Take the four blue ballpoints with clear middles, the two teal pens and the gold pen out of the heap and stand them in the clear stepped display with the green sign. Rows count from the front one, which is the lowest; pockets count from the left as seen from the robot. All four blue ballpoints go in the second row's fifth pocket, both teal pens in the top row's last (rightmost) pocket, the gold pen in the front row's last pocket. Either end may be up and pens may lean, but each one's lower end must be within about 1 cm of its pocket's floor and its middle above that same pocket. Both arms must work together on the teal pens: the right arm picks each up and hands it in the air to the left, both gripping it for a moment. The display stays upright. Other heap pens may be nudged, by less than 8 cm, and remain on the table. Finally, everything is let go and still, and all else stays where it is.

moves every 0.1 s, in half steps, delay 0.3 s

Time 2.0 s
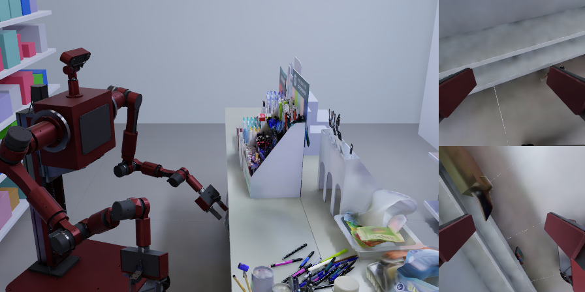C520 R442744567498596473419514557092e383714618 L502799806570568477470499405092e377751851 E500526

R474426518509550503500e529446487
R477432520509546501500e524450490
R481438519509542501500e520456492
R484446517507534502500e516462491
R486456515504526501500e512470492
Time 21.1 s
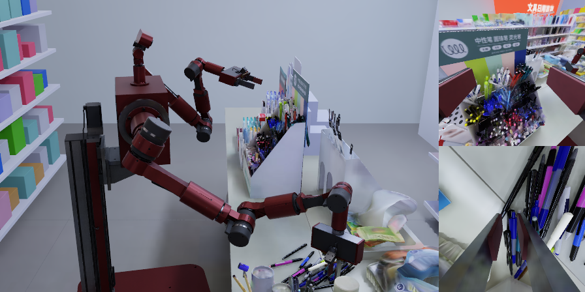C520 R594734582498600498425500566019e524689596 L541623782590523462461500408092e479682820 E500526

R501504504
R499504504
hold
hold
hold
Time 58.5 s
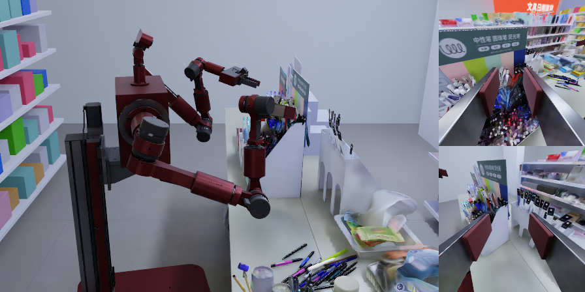C520 R561629690553531579583499445049e531679608 L541623781589524462461500408030e479682820 E500526

R520506484506510510500e496506499
R540510470510520519500e495508497
R558518456514528528500e493510496
R572528439518536535500e489516495
R584540421523544542500e487520495
R590554404525550549500e485522492
R590570390530556554500e483522492
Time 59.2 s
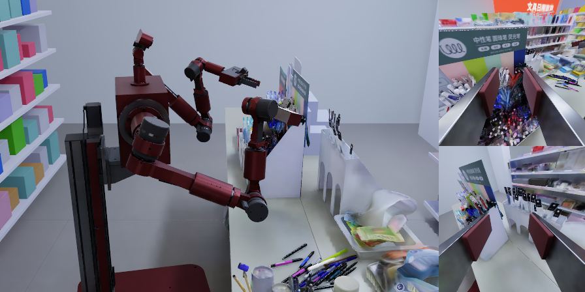C520 R573632680562535571568522430049e529682607 L541623781589524462461500408030e479682820 E500526

R582584378532564557500e479526491
R572600367533568559500e479526491
R558614357535572560500e478528489
R538626355535576560500e476528488
R519638350535580562500e476526488
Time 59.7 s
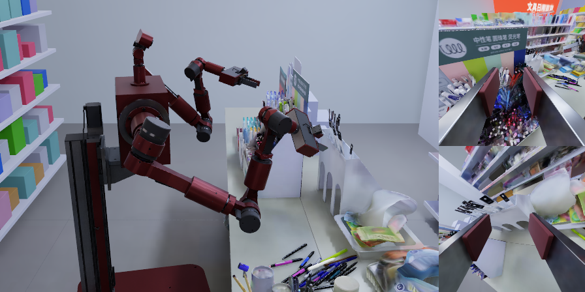C520 R596652650572553544500564423049e524688605 L541623781589524462461500408030e479682820 E500526

R497640355531580559500e476526488
R478640359528582558500e477524486
R458636371524582555500e477524486
R442632380523582553500e475524486
R430620395518576547500e476522488
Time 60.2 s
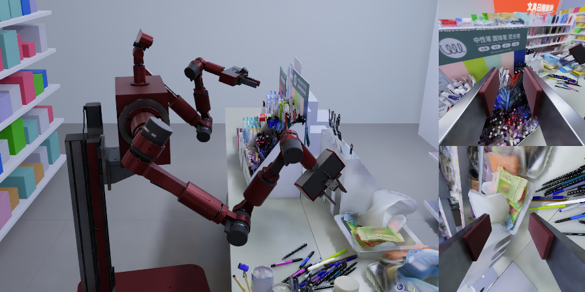C520 R600689610556582515421557478049e518695602 L541623781589524462461500408030e479682820 E500526

R423606408512570544500e476520488
R423590424509564539500e480516489
R426576438506558534500e482514490
R432562447503550530500e484512490
R443548462500538525500e487510493
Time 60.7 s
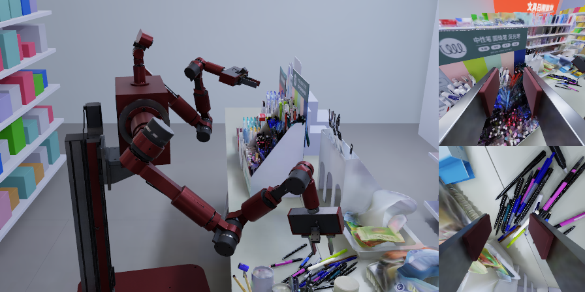C520 R582720582520598501414517548049e512700599 L541623781589524462461500408030e479682820 E500526

R459532474500526518500e491506496
R477516484500514510500e495504497
R491506496500506502500e498502500
R498500500
hold
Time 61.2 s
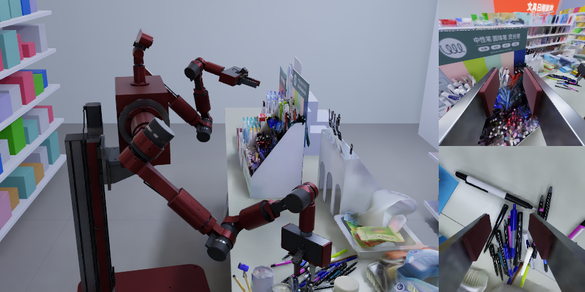C520 R569731573500600499432501573049e509703597 L541623781589524462461500408030e479682820 E500526

hold
hold
R500504500500500500471
R500506502500500500471
R500506502500500500492
R500506502
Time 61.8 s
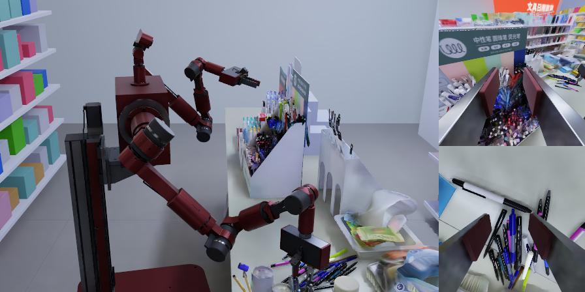C520 R568732573499600499433500574028e509703597 L541623781589524462461500408030e479682820 E500526

R500506502
R500506502502502500500
R500506502
R500506502
R500508502
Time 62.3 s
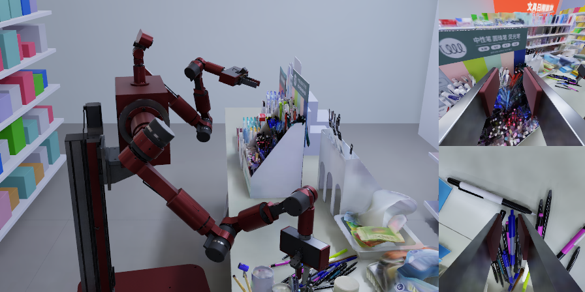C520 R568733573500600499433500575020e508704597 L541623781589524462461500408030e479682820 E500526

R500506502
R500504500
hold
hold
hold
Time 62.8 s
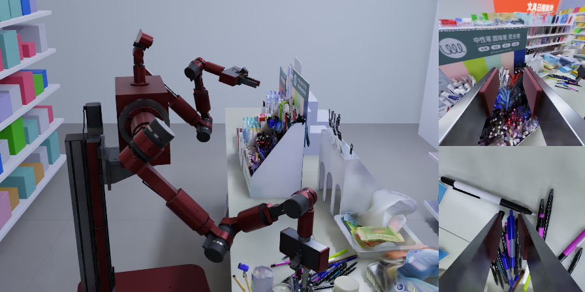C520 R568735573500600499433500575020e507704598 L541623781589524462461500408030e479682820 E500526

hold
R500504502500500500492
R500506502500500500492
R501506502
R501506502
R500506502
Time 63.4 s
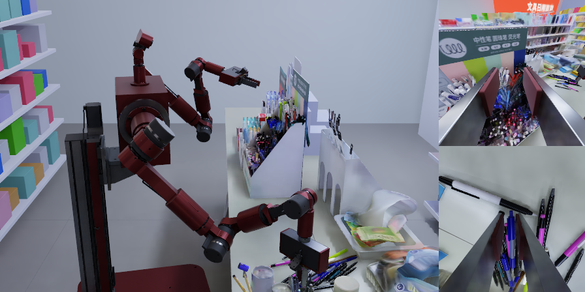C520 R568736573500600499433500575013e507705598 L541623781589524462461500408030e479682820 E500526

R500506502
R500506502
R500506502
R500506500
R500506500
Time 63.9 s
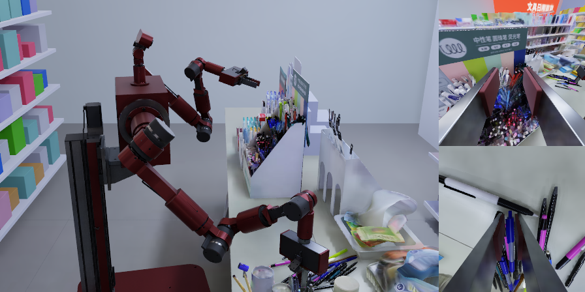C520 R568737574500600499433500575012e506705599 L541623781589524462461500408030e479682820 E500526

R500506500
R500504502
hold
hold
hold
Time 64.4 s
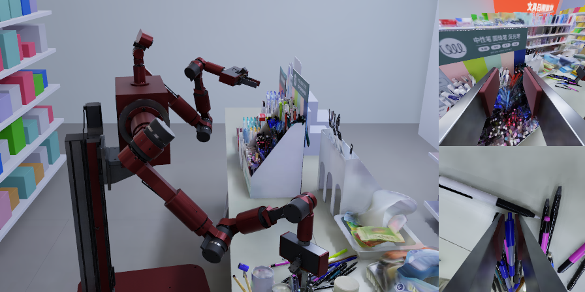C520 R568739574500600500433500575012e506706599 L541623781589524462461500408030e479682820 E500526

hold
R500500500500500500493
R500500500500500500493
hold
hold
hold
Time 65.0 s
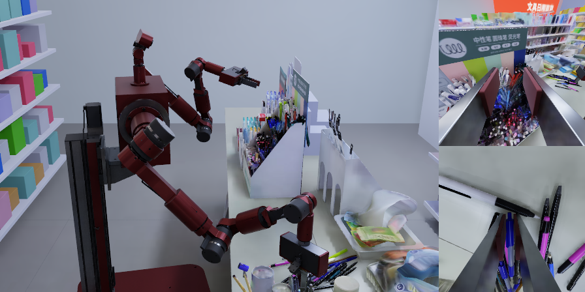C520 R568739574500600500433500575009e506706599 L541623781589524462461500408030e479682820 E500526

hold
R497474493e510494494
R490418483e530478478
R480380479e543466467
R480404487e534470471
R491460494e513488487
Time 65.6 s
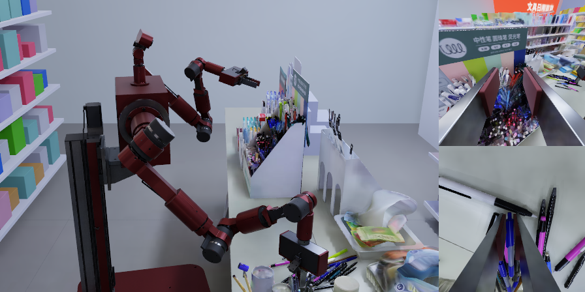C520 R566732573499600500434499575009e507704597 L541623781589524462461500408030e479682820 E500526

R499492498
hold
hold
hold
R505500505499496498500e499500506
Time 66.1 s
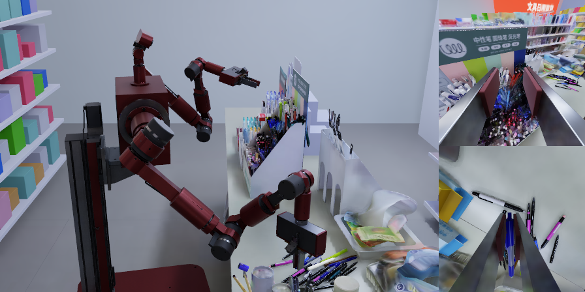C520 R564719571500600500434500575009e513700594 L541623781589524462461500408030e479682820 E500526

R523498526493482494500e499502520
R546492556484462488500e503500542
R567482590479444483500e500500562
R582470624474430478500e500496578
R592454659468416470500e495494591
R594432698463406465500e491492601
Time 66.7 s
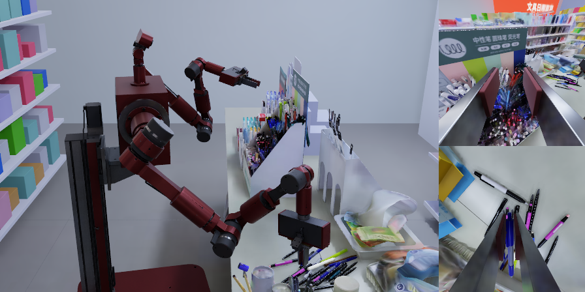C520 R573718582509599491417512554009e512700602 L541623781589524462460500408030e480682820 E500526

R583410733460402460500e486486604
R562386763456398453500e481482607
R530366788453396448500e474480605
R491350804452400444500e470474602
R481408680473444465500e483484558
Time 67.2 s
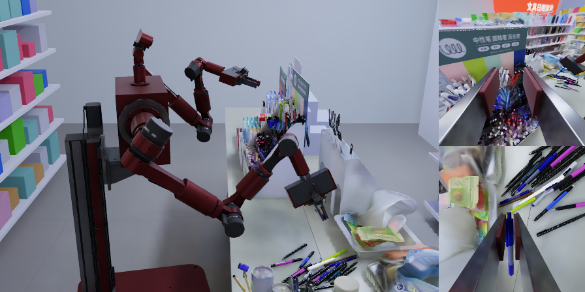C520 R595697637555582485420546461009e510697626 L541623781589524462460500408030e479682820 E500526

R454408678476446464500e480486553
R411362752458424443500e468476573
R365348774458422434500e463472579
R342364740464430436500e463474567
R336386697471440442500e467478554
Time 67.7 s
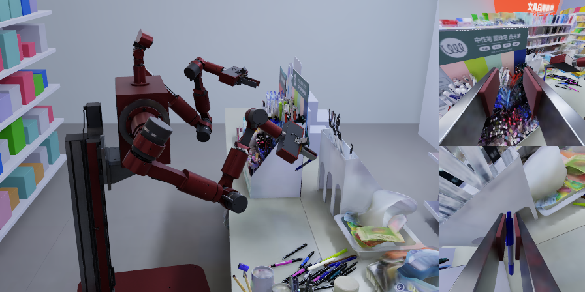C520 R586664704587547515495540409009e503692647 L540623781589524462461500408030e479682820 E500526

R351412652479454452500e473480543
R383436604486468464500e480484532
R429466557491482477500e488490518
R473488520497494493500e494496507
R495498503
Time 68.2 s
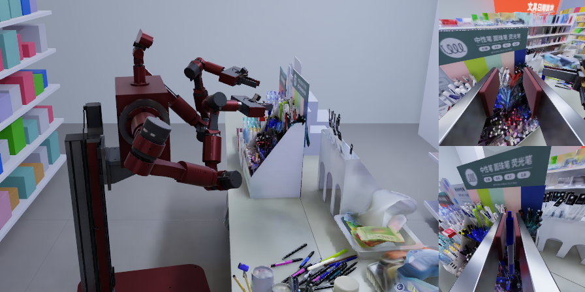C520 R547636752584511553553503415009e496687661 L540623781589524462461500408030e479682820 E500526

hold
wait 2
R509520504500502500500e498510491
R532576512502506499500e494536472
R549648518502508499500e486564445
R545700517e478580429
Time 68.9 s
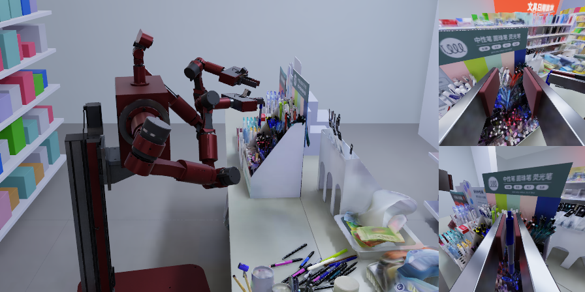C520 R544635755583507555555500417009e494689660 L540623781589524462461500408030e479682820 E500526

R528726513496498499500e469580423
R507710506494494501500e467568431
R496636501496494501500e478540456
R497558497e490516481
R498508500
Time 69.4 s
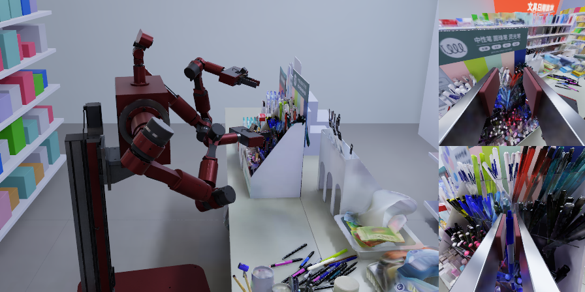C520 R552685759584508554554500416009e490703647 L540623781589524462461500408030e479682820 E500526

R500500500
hold
hold
R500500500500500500540
R498500500500500500540
R500500500500500500519
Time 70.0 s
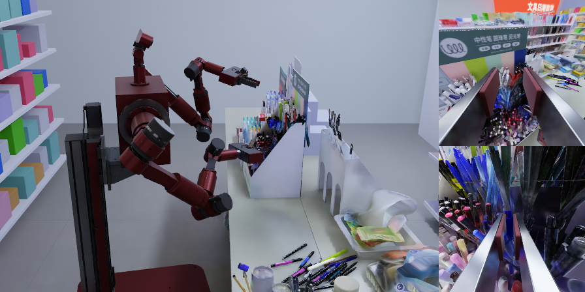C520 R552692759583508555555499417009e487707643 L540623781589524462461500408030e479682820 E500526

hold
hold
hold
hold
R502476490503504503500e497498505
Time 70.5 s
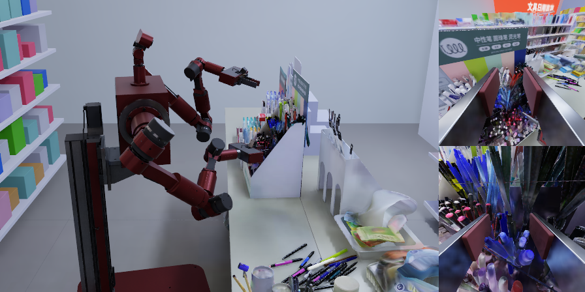C520 R552692759583508555555499417049e487707643 L540623781589524462461500408030e479682820 E500526

R509422461513516507500e491492519
R516376426520528513500e486486534
R515368401523532518500e483482539
R512392398522528520500e483482535
R504438431515518514500e489488522
R501480471504508507500e496494509
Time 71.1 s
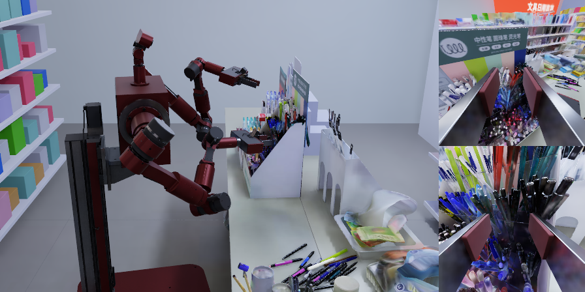C520 R555670745591510541539514409049e485705647 L540623781589524462461500408030e479682820 E500526

R499496496
hold
hold
hold
R511506490501502502500e503502495
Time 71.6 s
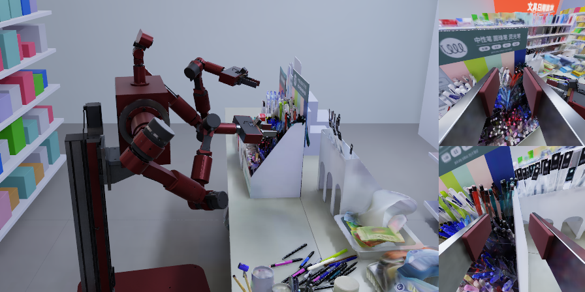C520 R555661736593513534530522407049e484703651 L540623781589524462461500408030e479682820 E500526

R539520466506510510500e509502490
R573540433510522519500e516500485
R601560396514532526500e525500479
R619576362519542533500e534500471
R625590330524550539500e538498468
R619600302529558542500e542496461
R606608279533566543500e550494454
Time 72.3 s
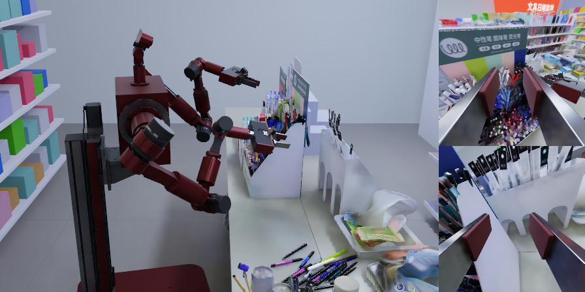C520 R576674714594530514502536407049e489703647 L540623781589524462461500408030e479682820 E500526

R582608269537572544500e551492450
R556606263539576542500e552490447
R530604269542578539500e551488440
R502596283543578537500e548488435
R481584302543578535500e546484435
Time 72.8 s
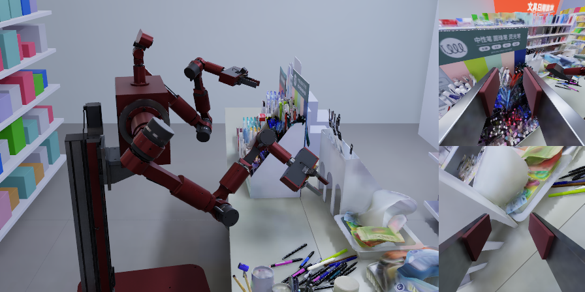C520 R602703655570568476433549445049e501701635 L540623781589524462461500408030e479682820 E500526

R467572326544576531500e544482434
R458558356543570529500e538482437
R454546380539566526500e535480440
R457532405534558522500e529482445
R461522429530548520500e524484450
